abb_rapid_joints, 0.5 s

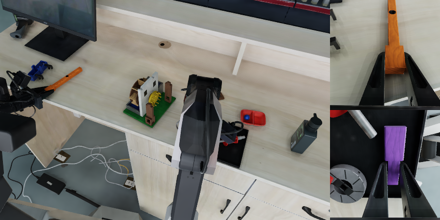R joints 1 113 -86 66 -10 102, 294 -370 18, -1 -16 -99, -98 20 -2, 13. L joints -10 116 -25 -72 -16 6, 416 222 10, 86 -43 -27, -44 -90 0, 22. Camera -140 -330 704, 62 11 -78, 20 -98 2
T_ROB_R: MoveAbsJ [0.8,113.3,-86.2,65.9,-10.1,102.0], vmax, fine, tool0;
T_ROB_R: g_MoveTo 13.3;
T_ROB_L: MoveAbsJ [-9.5,116.4,-24.6,-72.4,-16.2,6.5], vmax, fine, tool0;
T_ROB_L: g_MoveTo 21.9;

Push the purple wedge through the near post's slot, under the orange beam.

T_ROB_R: MoveAbsJ [0.9,113.1,-85.5,65.1,-10.3,102.0], vmax, fine, tool0;
T_ROB_R: g_MoveTo 28.3;
T_ROB_L: g_MoveTo 10.1;
